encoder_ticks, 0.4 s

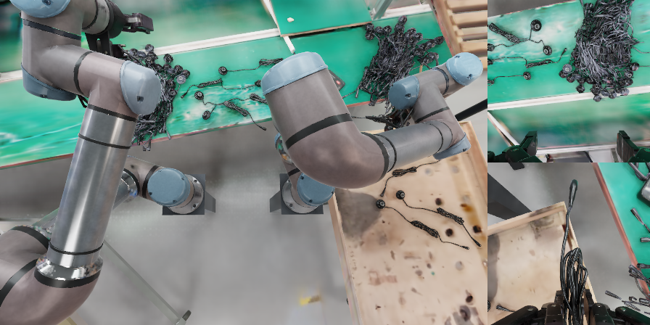R joints 19 -101 127 -116 -90 33, 249 -534 153, 0 -1 -100, 98 -22 0, 25. L joints 71 -127 111 -104 -81 -16, 373 287 443, 53 -1 -85, -1 100 -2, 88. Camera -108 0 986, 23 -1 -97, -1 -100 0
2269,897,3491,733,1025,2423,25,2860,598,3312,870,1124,1863,88

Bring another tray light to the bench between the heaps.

2524,839,3473,810,1025,2687,0,2860,598,3312,870,1124,1863,88
